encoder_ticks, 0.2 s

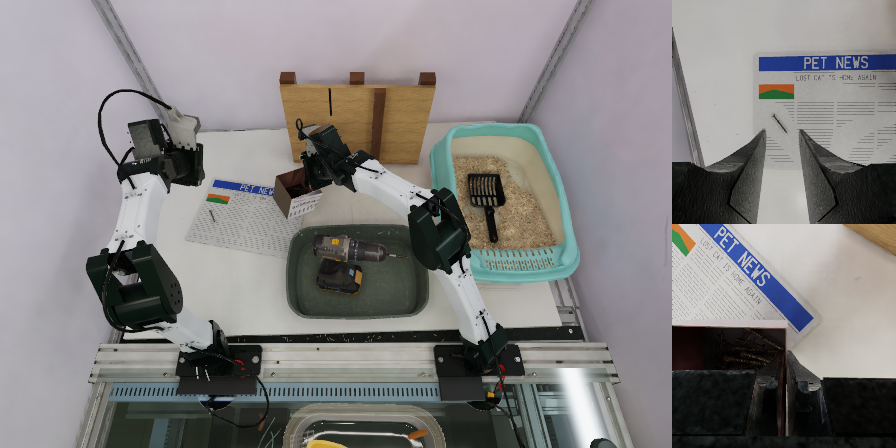R joints 39 133 115 -23 -6 14, 455 104 120, 52 56 -65, 55 -79 -25, 3. L joints 13 91 79 -32 15 20, 420 377 209, 74 -9 -67, -19 -98 -8, 29. Camera -177 -3 949, 51 3 -86, 0 -100 -3
2496,3557,3356,1789,1976,2209,3,2199,3082,2944,1685,2214,2281,29

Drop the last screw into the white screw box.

2496,3557,3356,1789,1976,2209,0,2225,3111,2903,1724,2169,2215,28
